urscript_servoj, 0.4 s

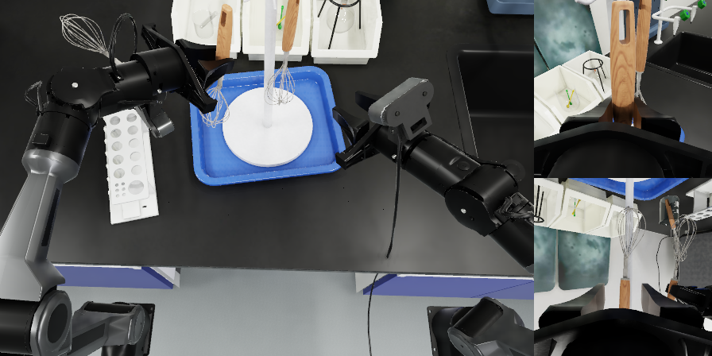R joints 38 69 -57 3 15 -2, 297 -70 301, 75 58 -32, -61 79 -2, 39. L joints -3 81 -72 -67 50 -101, 365 127 323, 58 -70 -41, -78 -62 -5, 21. Camera -39 55 807, 40 0 -92, 1 -100 1
servoj([0.6585, 1.2020, -1.0027, 0.0551, 0.2533, -0.0432]) # right
rq_move(138) # right
servoj([-0.0487, 1.4174, -1.2524, -1.1761, 0.8767, -1.7603]) # left
rq_move(192) # left

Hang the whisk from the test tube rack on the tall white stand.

rq_move(135) # right
servoj([-0.0601, 1.4119, -1.2625, -1.2378, 0.8812, -1.7741]) # left
rq_move(255) # left
